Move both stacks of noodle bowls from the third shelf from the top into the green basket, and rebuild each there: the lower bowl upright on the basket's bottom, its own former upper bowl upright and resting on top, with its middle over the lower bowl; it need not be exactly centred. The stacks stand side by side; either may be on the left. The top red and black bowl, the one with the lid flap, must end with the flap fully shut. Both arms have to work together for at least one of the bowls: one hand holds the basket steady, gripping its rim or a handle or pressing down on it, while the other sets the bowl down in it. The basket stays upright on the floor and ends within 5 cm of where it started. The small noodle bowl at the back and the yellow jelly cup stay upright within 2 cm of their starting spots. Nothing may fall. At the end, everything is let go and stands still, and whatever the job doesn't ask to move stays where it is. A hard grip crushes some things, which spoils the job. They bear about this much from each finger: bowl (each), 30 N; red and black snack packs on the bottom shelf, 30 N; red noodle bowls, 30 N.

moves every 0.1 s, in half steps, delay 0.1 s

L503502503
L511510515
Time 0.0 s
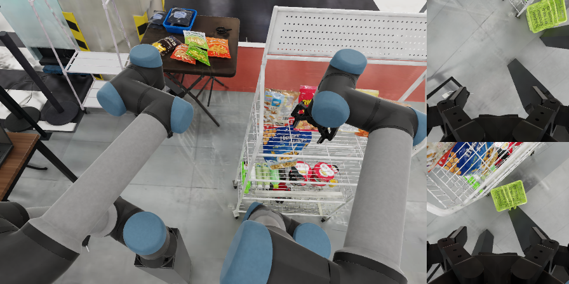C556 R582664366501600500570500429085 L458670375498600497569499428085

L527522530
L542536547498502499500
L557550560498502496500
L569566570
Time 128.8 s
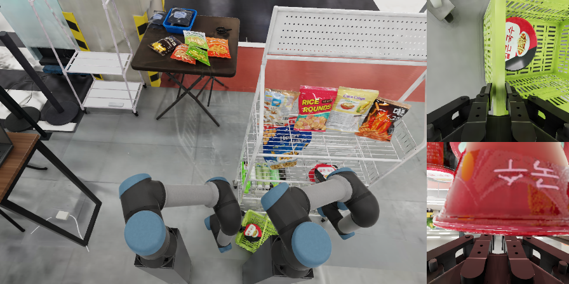C556 R686833431500526596400500500009 L553919350533593483583463458017

R496504499
R497504500
hold
hold
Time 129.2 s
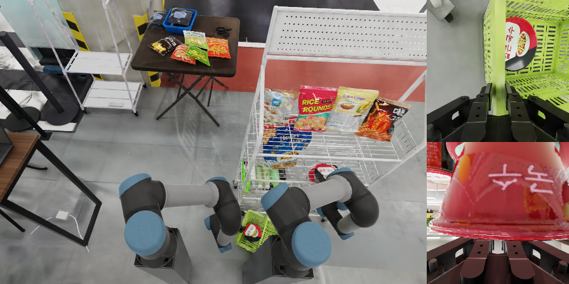C556 R685834431500526596400500500009 L553919350533593483583463458017

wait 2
R500502497
R498502496
R498502493
R499502489
R499502486
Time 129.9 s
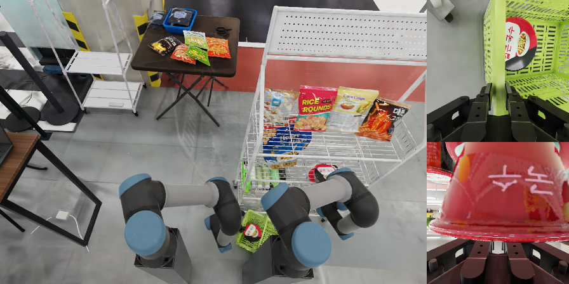C556 R685834430500526596400500500009 L553919350533593483583463458017

R500502484
R502502488
R502502488
R502502488
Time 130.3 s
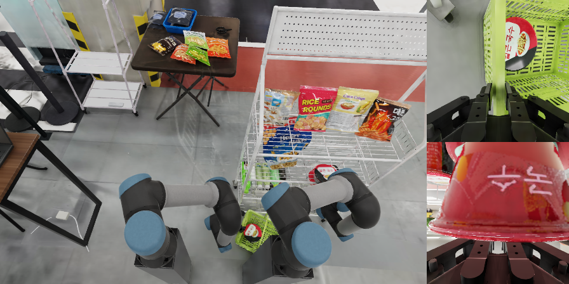C556 R684834428500526597400500500009 L553919350533593483583463458017

R501502486
R503502490
R503502490
R503502490
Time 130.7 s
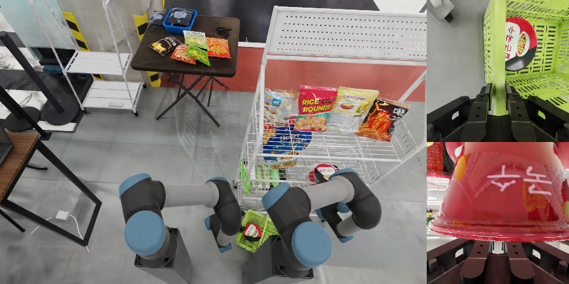C556 R684834427500526597400500500009 L553919350533593483583463458017

R503502487
R503502490
R505502491
R504502493
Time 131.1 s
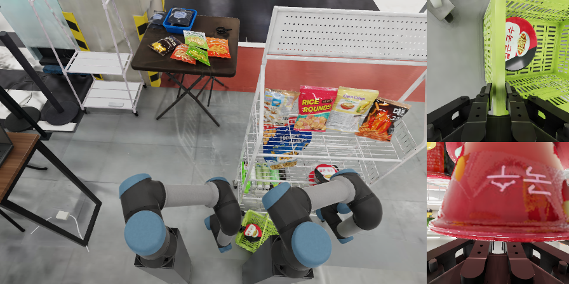C556 R684834426500526597400500500009 L553919350533593483583463458017

R503502490
R503502490
R503502490
R504502493
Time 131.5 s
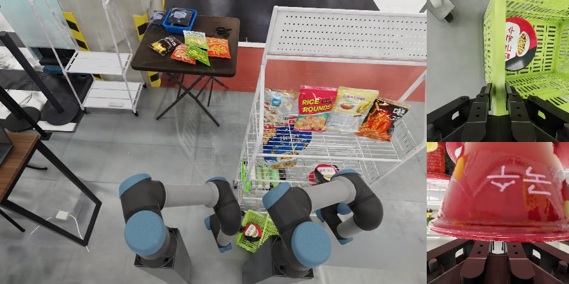C556 R684834425500526597400500500009 L553919350533593483583463458017

R504502493
R504502493
R504502493
R505502491
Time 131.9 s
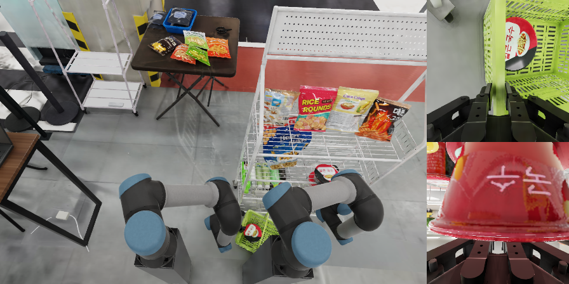C556 R684834424500526597400500500009 L553919350533593483583463458017

R503502490
R503502490
R504502493
R504502495
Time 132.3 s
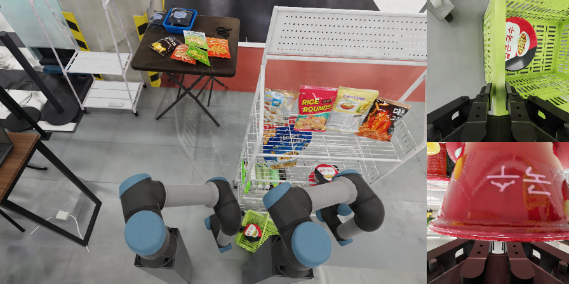C556 R684834423500526597400500500009 L553919350533593483583463458017

R505502497
R505502497
R505502497
R504502495
R504502495
R505502497
R504502498
R504502498
R503502497
R503502497
R504502495
R504502493
R504502493
R504502493
R504502493
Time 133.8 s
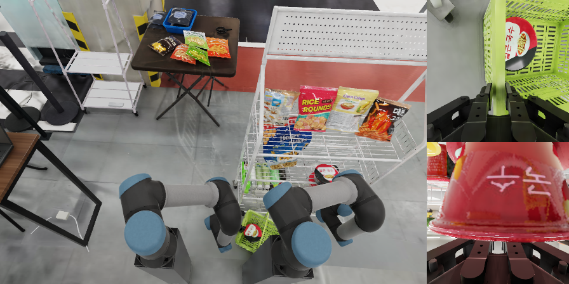C556 R683834422500526597400500500009 L553919350533593483583463458017

R504502493
R505502491
R505502491
R504502493
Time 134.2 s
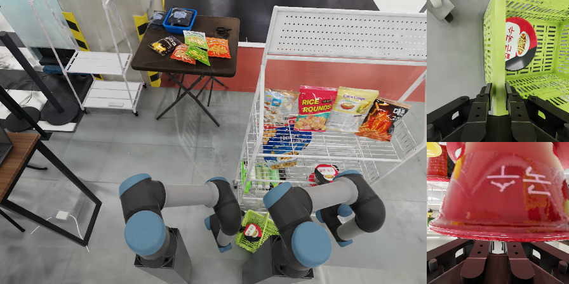C556 R683834422500526597400500500009 L553919350533593483583463458017

R504502493
R504502493
R503502490
R503502490
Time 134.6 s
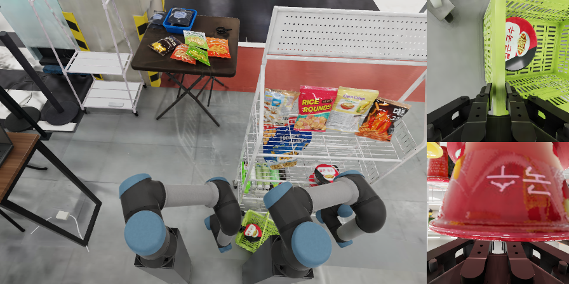C556 R683834421500526597400500500009 L553919350533593483583463458017

R504502493
R504502493
R504502493
R502502491
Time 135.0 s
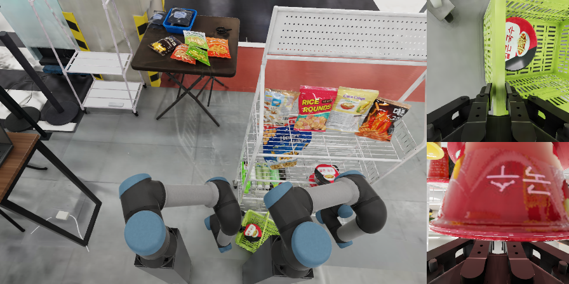C556 R683834420500526597400500500009 L553919350533593483583463458017

R504502493
R504502493
R504502495
R504502495
